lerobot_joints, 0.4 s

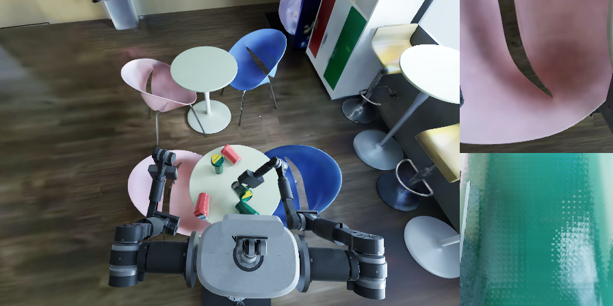R joints -64 104 91 -58 30 98 -2, 479 15 76, -28 65 -70, 6 -72 -69, 72. L joints -110 -90 103 -109 -4 131 -15, 469 440 164, -4 3 -100, 0 -100 -3, 80. Camera -128 49 1456, 53 2 -85, 4 -100 0
{"right_j1.pos": -64.2, "right_j2.pos": 104.1, "right_j3.pos": 90.7, "right_j4.pos": -58.1, "right_j5.pos": 30.2, "right_j6.pos": 97.7, "right_j7.pos": -1.9, "right_grip.pos": 90, "left_j1.pos": -109.7, "left_j2.pos": -90.4, "left_j3.pos": 103.0, "left_j4.pos": -108.9, "left_j5.pos": -3.9, "left_j6.pos": 131.0, "left_j7.pos": -14.5, "left_grip.pos": 100}

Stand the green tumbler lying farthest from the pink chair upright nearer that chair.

{"right_j1.pos": -68.7, "right_j2.pos": 110.4, "right_j3.pos": 97.5, "right_j4.pos": -56.3, "right_j5.pos": 29.9, "right_j6.pos": 94.1, "right_j7.pos": 34.8, "right_grip.pos": 39, "left_j1.pos": -109.7, "left_j2.pos": -90.4, "left_j3.pos": 103.0, "left_j4.pos": -108.9, "left_j5.pos": -3.9, "left_j6.pos": 131.0, "left_j7.pos": -14.5, "left_grip.pos": 100}
